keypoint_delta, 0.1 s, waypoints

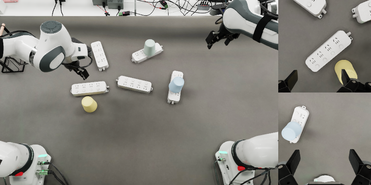R 392 718 553, -1 100 -4, 97 2 25, 88. L -301 846 460, -2 100 1, 84 2 -55, 88. Camera 1034, 2 92 39, 100 -2 0

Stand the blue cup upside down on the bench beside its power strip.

R468528468498497495491502517 L473469523508497495502502502
